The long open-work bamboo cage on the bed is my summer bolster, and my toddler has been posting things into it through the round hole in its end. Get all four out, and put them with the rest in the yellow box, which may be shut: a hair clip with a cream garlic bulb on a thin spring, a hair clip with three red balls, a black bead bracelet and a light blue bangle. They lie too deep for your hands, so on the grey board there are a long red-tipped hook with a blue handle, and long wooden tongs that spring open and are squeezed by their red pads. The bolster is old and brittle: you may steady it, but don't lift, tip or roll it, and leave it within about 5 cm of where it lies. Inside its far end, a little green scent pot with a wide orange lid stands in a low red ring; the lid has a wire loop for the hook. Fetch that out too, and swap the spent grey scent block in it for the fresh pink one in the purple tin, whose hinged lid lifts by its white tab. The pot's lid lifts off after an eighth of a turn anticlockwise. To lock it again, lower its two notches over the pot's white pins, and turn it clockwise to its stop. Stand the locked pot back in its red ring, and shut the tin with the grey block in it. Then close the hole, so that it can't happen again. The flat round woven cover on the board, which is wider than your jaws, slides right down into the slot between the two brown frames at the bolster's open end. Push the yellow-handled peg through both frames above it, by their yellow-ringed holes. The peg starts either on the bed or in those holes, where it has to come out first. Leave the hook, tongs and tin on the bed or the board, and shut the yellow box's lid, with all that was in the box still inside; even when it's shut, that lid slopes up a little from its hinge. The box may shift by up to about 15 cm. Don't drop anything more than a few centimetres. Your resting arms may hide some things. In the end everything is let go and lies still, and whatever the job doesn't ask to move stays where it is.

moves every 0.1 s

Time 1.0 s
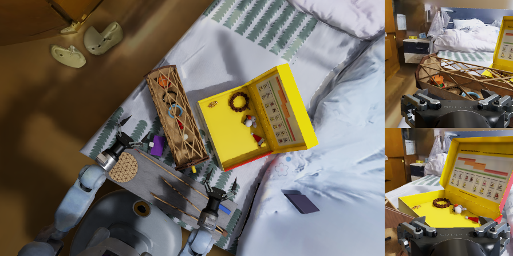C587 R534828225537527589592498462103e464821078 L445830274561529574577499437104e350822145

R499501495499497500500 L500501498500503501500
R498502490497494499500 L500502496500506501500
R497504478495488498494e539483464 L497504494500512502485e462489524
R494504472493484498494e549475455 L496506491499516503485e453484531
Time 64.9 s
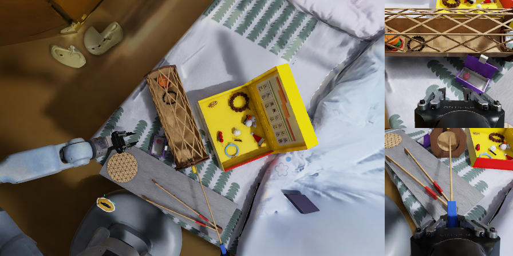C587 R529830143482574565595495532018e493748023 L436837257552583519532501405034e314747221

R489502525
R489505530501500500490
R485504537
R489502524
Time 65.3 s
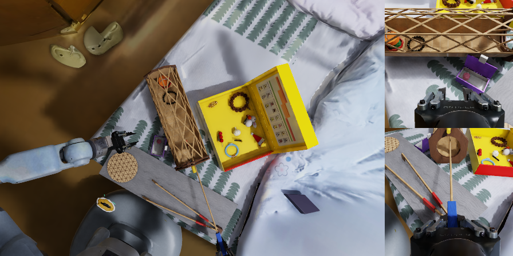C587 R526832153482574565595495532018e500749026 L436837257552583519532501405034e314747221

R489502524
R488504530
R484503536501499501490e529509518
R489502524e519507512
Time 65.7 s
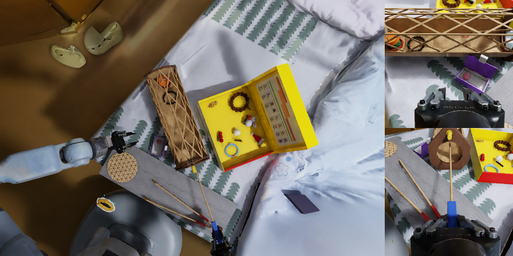C587 R521834165481573565595495532018e510751032 L436837257552583519532501405034e314747221

R490502524
R489504530
R485504535
R490503523
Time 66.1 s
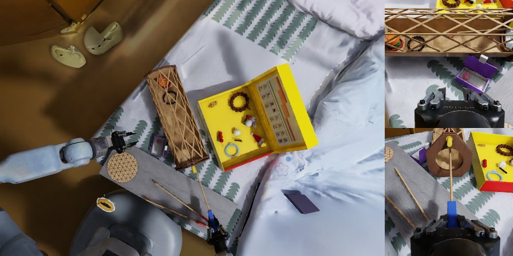C587 R518835176482573566595495532018e520752040 L436837257552583519532501405034e314747221

R490503523
R489504529
R487504534501499500490
R492504522
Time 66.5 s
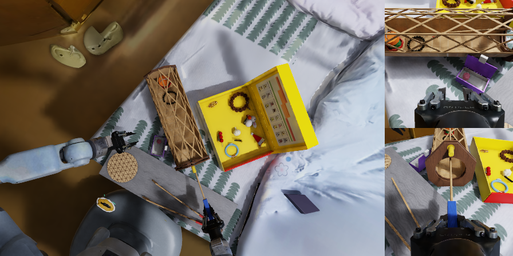C587 R513836188481572567595496532018e535743055 L436837257552583519532501405034e314747221

R494505519
R493505522
R493504522
R494506515
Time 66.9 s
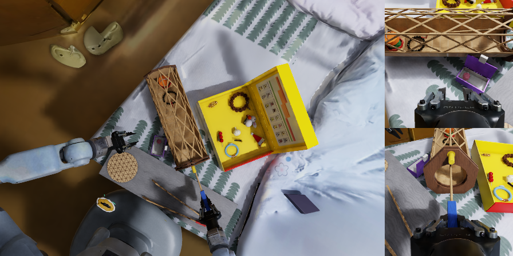C587 R510837197481572567595496532018e545730074 L436837257552583519532501405034e314747221

R495505512
R497503509
R498503508
R498502507
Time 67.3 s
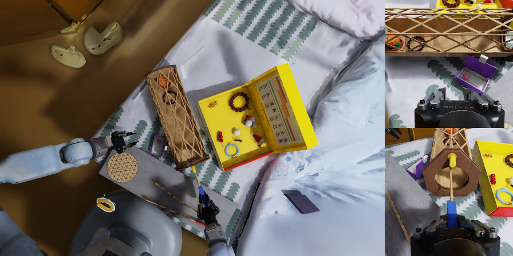C587 R508838201481572566594496533018e548726083 L436837257552583519532501405034e314747221

R498502507
R498502507
R499501507
R499501507
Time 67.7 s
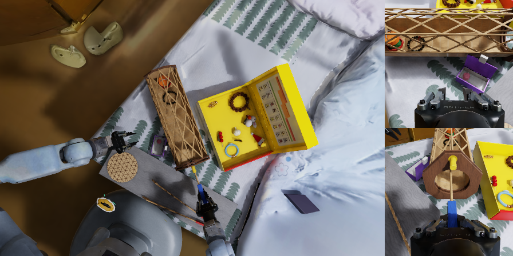C587 R507839203481572566594496533018e549725087 L436837257552583519532501405034e314747221

R500501505
R500501502
hold
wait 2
R501504501
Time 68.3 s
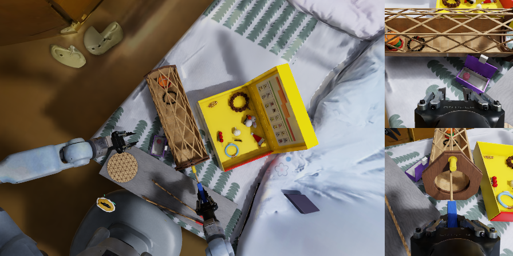C587 R507839204481572566594495533018e549725090 L436837257552583519532501405034e314747221

R501507502
R502514502
R502518503
R501517505
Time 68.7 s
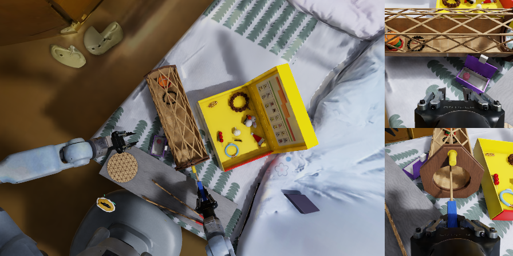C587 R507843205481572567594495533018e550725094 L436837257552583519532501405034e314747221

R499512509
R497505513
R496502514
R496500515
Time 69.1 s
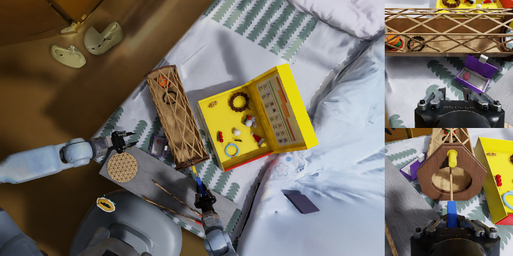C587 R506846210481572566595496532018e551726102 L436837257552583519532501405034e314747221

R496500515
R498495509
R500490502501500500490
R501487497502500501490
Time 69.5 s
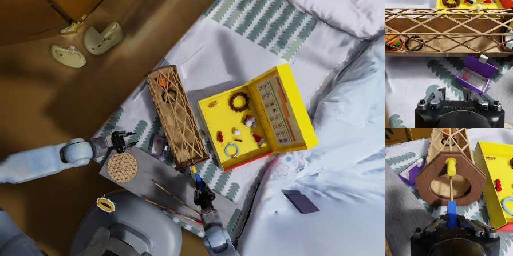C587 R505845214481572567595495532018e551726105 L436837257552583519532501405034e314747221

R500486494503499501490
R502486490503500501490
R503485487503500501490
R503489486503500501490
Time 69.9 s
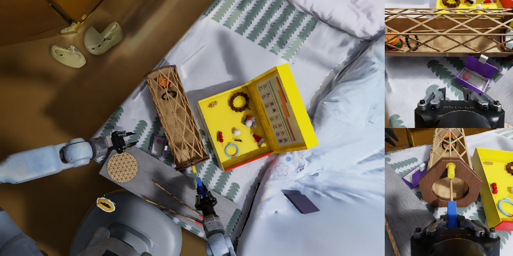C587 R506839209480569570595495532018e550726094 L436837257552583519532501405034e314747221

R503492489
R502494491501500501490
R501494493
R501496494501499501490
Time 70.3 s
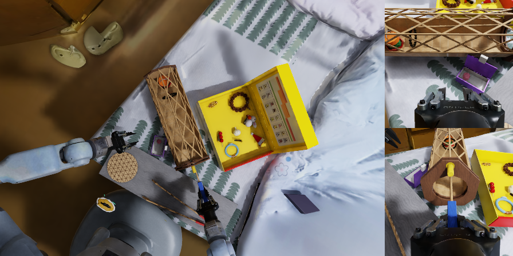C587 R507837206480568571595495532018e549727086 L436837257552583519532501405034e314747221

R501497494
R503497494502500500490
R503497494
R499498496
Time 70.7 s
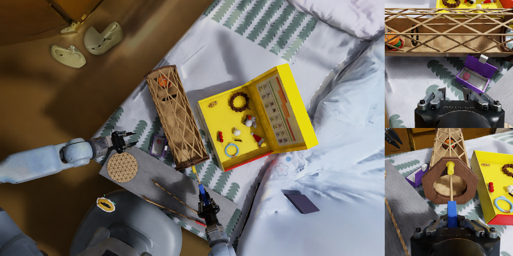C587 R508836203479566572594495532018e548729081 L436837257552583519532501405034e314747221

R499498499
hold
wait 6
R502501495
R503502491501500501490
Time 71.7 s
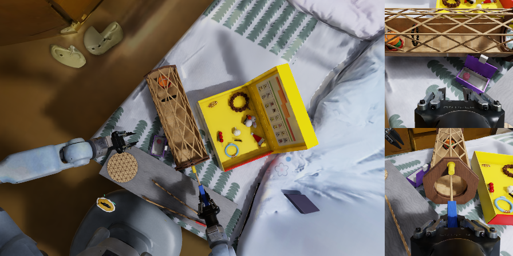C587 R508836202478566572594495533018e546730077 L436837257552583519532501405034e314747221

R508506481
R512508473502500501490
R516507468
R516504468
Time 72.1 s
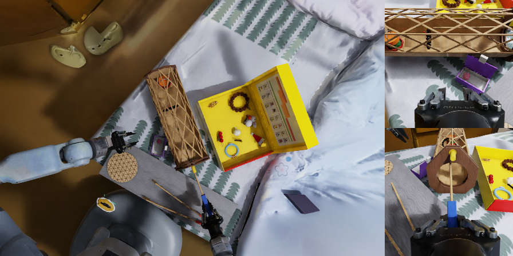C587 R512839190477565572594496534018e538739059 L436837257552583519532501405034e314747221

R516501469502502501490
R512499483
R512500479
R512496472499500499490
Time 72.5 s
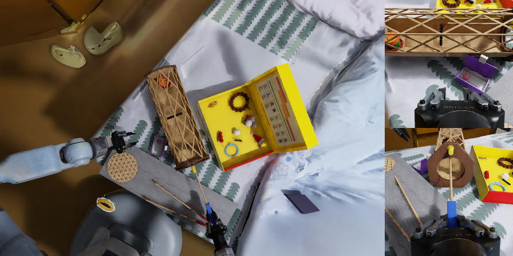C587 R516838181477564574594495533018e525749044 L436837257552583519532501405034e314747221

R514499466
R513495468
R513495466499501500490
R515496465498501499490
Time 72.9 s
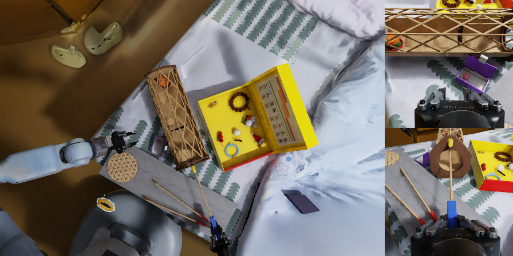C587 R521836167477565573594496533018e511751033 L436837257552583519532501405034e314747221

R510498479
R510498478
R511496471499500500490e475500487
R516497463
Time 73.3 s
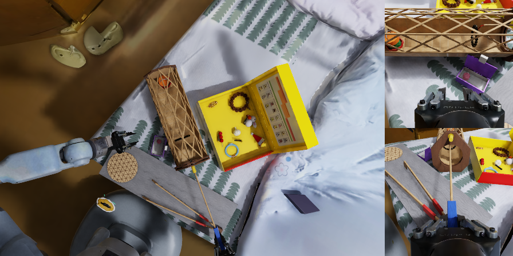C587 R524835157477566572594496534018e502751028 L436837257552583519532501405034e314747221

R511497479
R511497478498501499490
R511493472
R511495475
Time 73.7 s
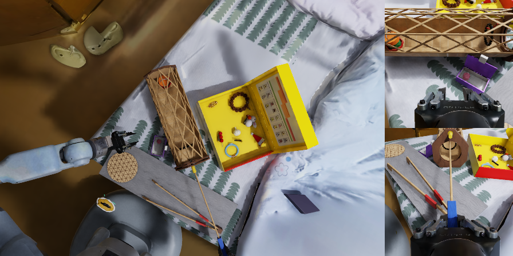C587 R528833147478567571594496533018e495749024 L436837257552583519532501405034e314747221

R510495476499501499490
R510492474498501500490
R513494470
R513495470
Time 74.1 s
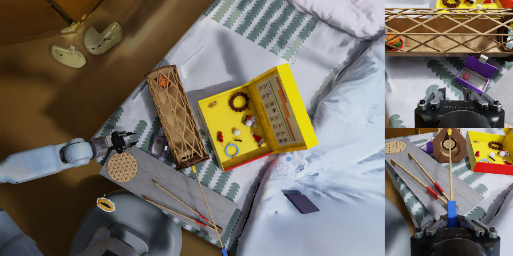C587 R532830137478568570594496533018e489747022 L436837257552583519532501405034e314747221

R513497467
R515497465
R516496464499501499490e486500497
R517496464e489500497
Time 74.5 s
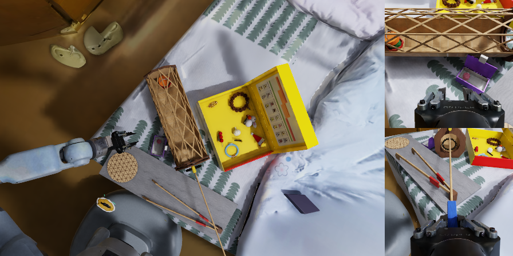C587 R536829123479569569594496533018e485746021 L436837257552583519532501405034e314747221

R526487478
R535480489498501499490
R544473503
R547469511498501499490
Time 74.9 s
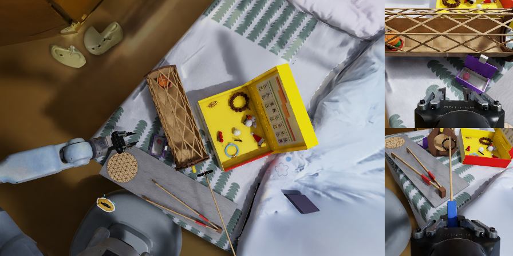C587 R550820120479570568594496533018e491745023 L436837257552583519532501405034e314747221

R541475519
R532483523499500500490e535489514
R524489521e531488513
R520495524498501500490
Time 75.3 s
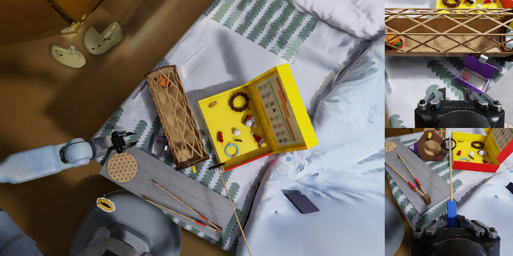C587 R562814129479572567594496533018e505742028 L436837257552583519532501405034e314747221

R517500529
R514500535
R510500523
R510501523499500501490
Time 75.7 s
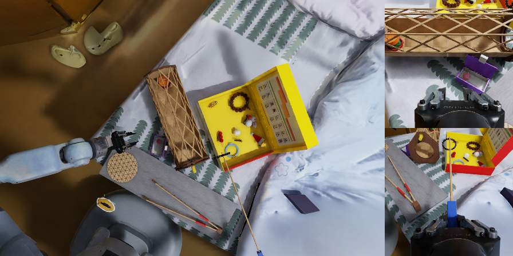C587 R566814140479572566594497533018e514741034 L436837257552583519532501405034e314747221

R512502529
R513501537
R510501524
R510502524499501500490
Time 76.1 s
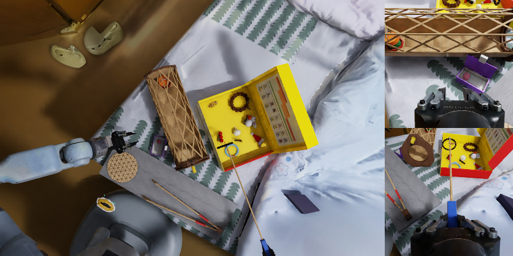C587 R570815151479573565594498533018e523741041 L436837257552583519532501405034e314747221

R513502530
R513501537499500501490
R510501523
R509504523499500500490
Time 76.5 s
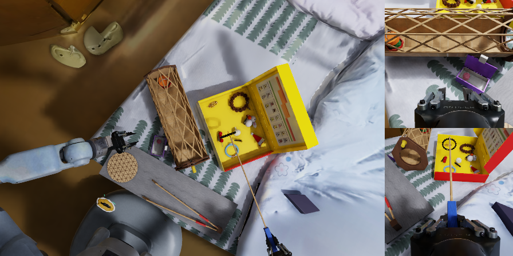C587 R573815162478574564594499533018e530740048 L436837257552583519532501405034e314747221

R509508529498501500490
R505505523
R500508513497500499490
R498513512496501499490
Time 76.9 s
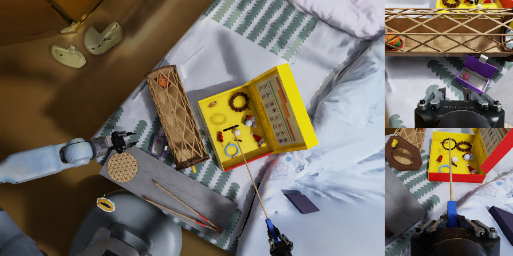C587 R575818171480576562595499532018e536739055 L436837257552583519532501405034e314747221

R492512519496500499490
R490510519496500499490
R489503523496499499490
R488498526496499499490
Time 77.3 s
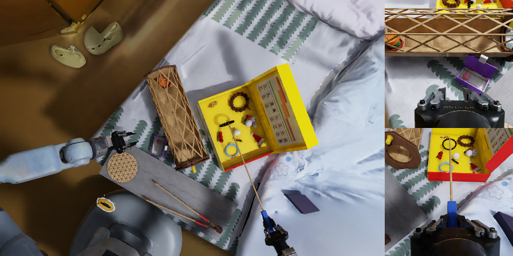C587 R572822177480580557595500532018e539738060 L436837257552583519532501405034e314747221

R490495527496499498490
R491496525497500498490
R491498524497500498490
R491499522496500499490
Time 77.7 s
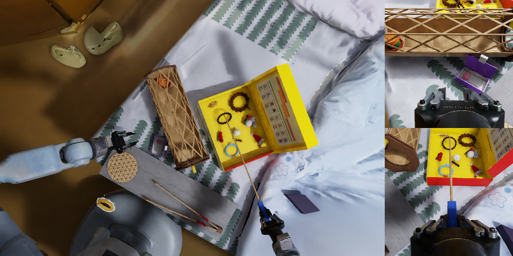C587 R568821187482584552595500532018e543737067 L436837257552583519532501405034e314747221

R498499504
R506500485
R512502472501501500490
R512501471502500500490
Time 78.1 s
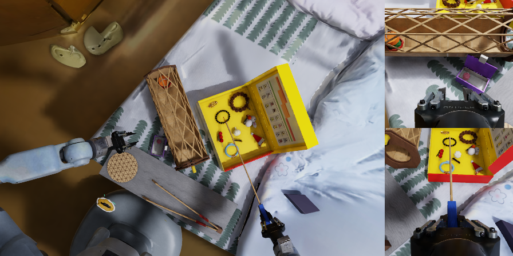C587 R569821183482584551594500533018e542737066 L436837257552583519532501405034e314747221

R512500473504500501490
R512500477505501502490
R510501481505501502490
R507502485503501502490
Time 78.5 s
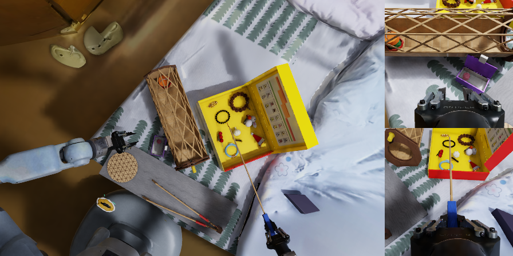C587 R574820173481580557594499533018e538738058 L436837257552583519532501405034e314747221

R505502488502501502490
R505501490502500501490
R505501490502500501490
R504501492
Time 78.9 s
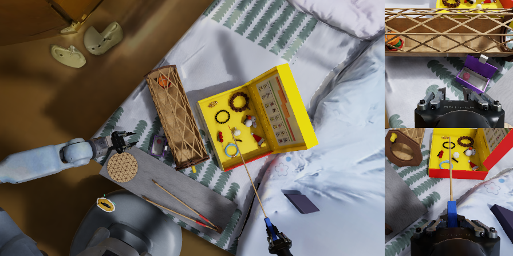C587 R575820170480578559594499533018e537738056 L436837257552583519532501405034e314747221

R504502492502501501490
R503501495
R503502493
R502501495501500501490
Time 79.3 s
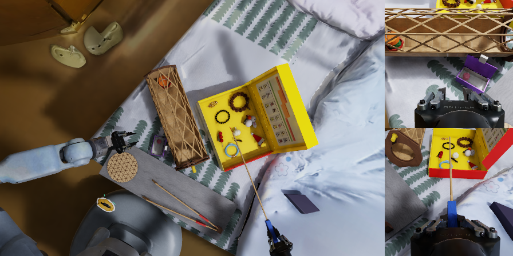C587 R576820168479577561594500533018e536739055 L436837257552583519532501405034e314747221

R502501496
R502501497
hold
hold
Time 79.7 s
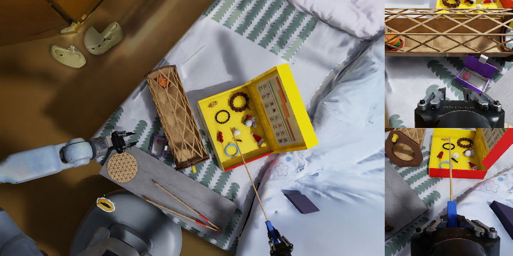C587 R576821167479576561594500533018e535739055 L436837257552583519532501405034e314747221

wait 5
R497501492
R494501484
R489501473501500499490
R486500469
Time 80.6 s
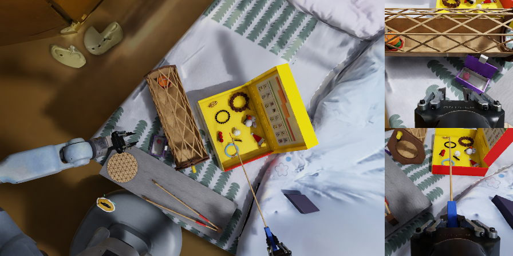C587 R575821161480576562595499532018e531739049 L436837257552583519532501405034e314747221

R484501466
R490500482
R490500481501499499490
R487500474
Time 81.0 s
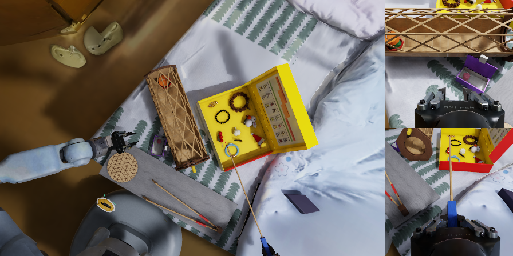C587 R570821149480575563594498533018e523740041 L436837257552583519532501405034e314747221

R486502465
R490500480e481507485
R490500480501500499490e479508485
R487499475
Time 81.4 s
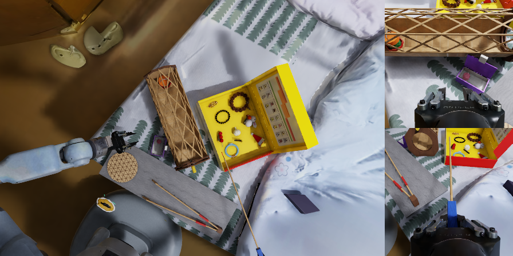C587 R566821138481575563594497533018e514742034 L436837257552583519532501405034e314747221

R485502466
R490501481501500499490
R486503483
R479504479
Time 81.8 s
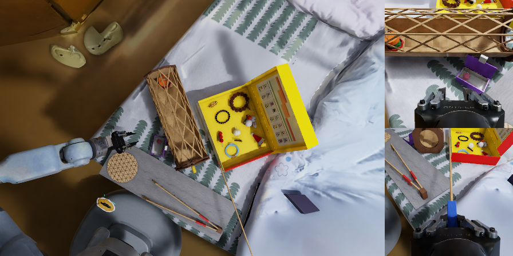C587 R560822128482574564595495532018e504743028 L436837257552583519532501405034e314747221

R477506475501500500490
R472508483
R467511487
R465511490501499501490
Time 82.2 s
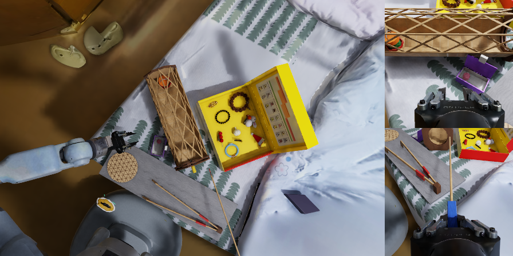C587 R551824121482574565595495532018e493742023 L436837257552583519532501405034e314747221

R464512498
R464513506501500501490
R470509509
R479506519501499500490
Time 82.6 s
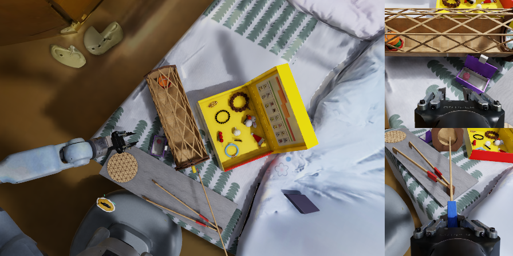C587 R538829122481572566595496532018e485742021 L436837257552583519532501405034e314747221

R485505530
R483504537502499500490
R484503537
R485504536
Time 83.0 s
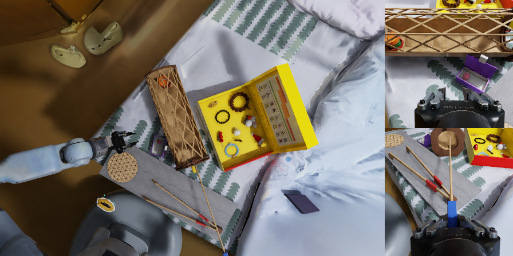C587 R533831135481572567595495531018e489744022 L436837257552583519532501405034e314747221

R485503537
R489502525
R489502525501499501490e513511506
R489504531e517513508
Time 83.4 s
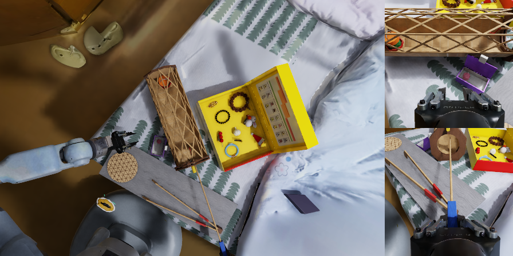C587 R529833146481571567595496531018e495747024 L436837257552583519532501405034e314747221

R486503538502499500490
R489501525
R489502524
R489504531501499500490
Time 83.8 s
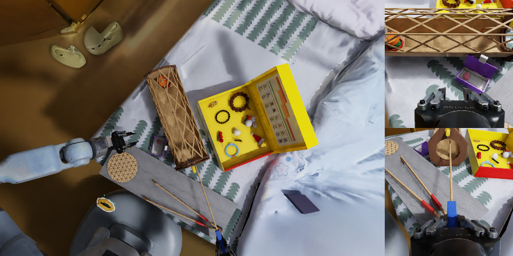C587 R526834155481571568595495531018e501749027 L436837257552583519532501405034e314747221

R485503537
R490503523
R489503523501499501490
R489505530
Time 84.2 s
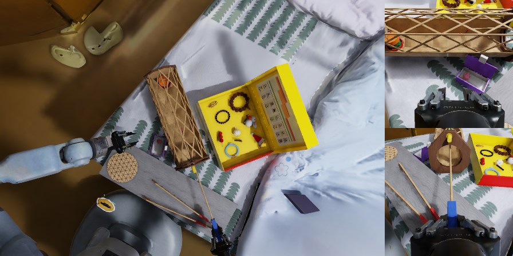C587 R521835166480570569595496532018e511751033 L436837257552583519532501405034e314747221

R487504536502500500490
R491502523e519504515
R489503522
R489505530
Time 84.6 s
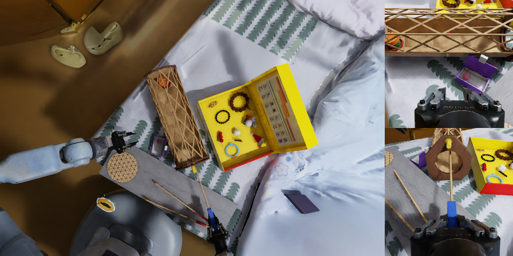C587 R517837179480568570595496531018e522750042 L436837257552583519532501405034e314747221

R486505535501499500490
R491504522
R492504521
R491505529501499500490
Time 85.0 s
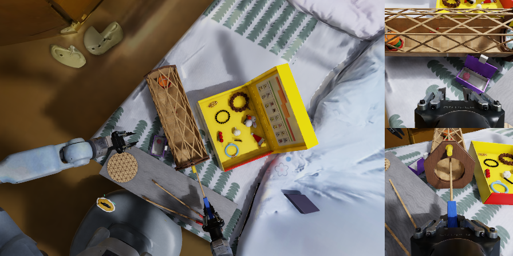C587 R513839189479567571595496531018e535744054 L436837257552583519532501405034e314747221

R489505533
R494509517e525458566
R491509515e513482548
R492507520500500500490
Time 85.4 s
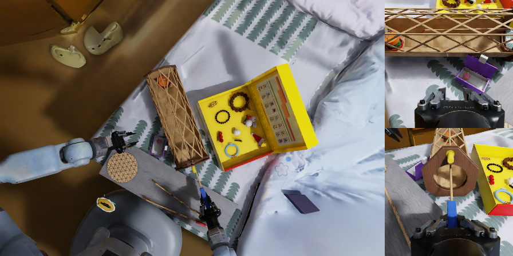C587 R509840201479566572595496532018e548725084 L436837257552583519532501405034e314747221

R492504523
R494505516
R495504514
R496502511
